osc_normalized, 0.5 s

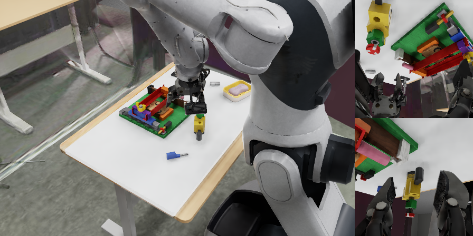R 360 -133 99, -19 29 -94, -70 -71 -8, 53. L 285 58 170, 16 -15 -98, 73 69 1, 108. Camera -219 846 883, 43 -64 -64, -83 -56 0

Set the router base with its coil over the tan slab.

[0.295, -0.255, 0.045, -0.123, -0.221, 0.291, 0.10, 0.130, 0.357, 0.188, -0.176, -0.161, 0.173, -0.82]
